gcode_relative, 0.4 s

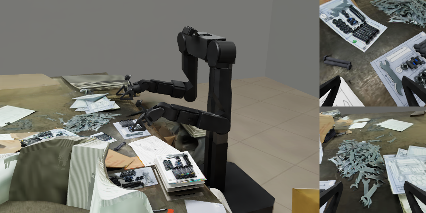R 426 -287 119, 95 2 -32, 1 -100 -3, 99. L 438 118 84, 70 -39 -60, -50 -87 -1, 99. Camera 889 1755 808, -31 -89 -34, -94 34 0

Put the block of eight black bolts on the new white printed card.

T1 G91 G1 X-1.8 Y-3.8 Z1.0
T2 G91 G1 X-1.1 Y-55.5 Z2.5 A3.7 B6.0 C-14.5 S99.0
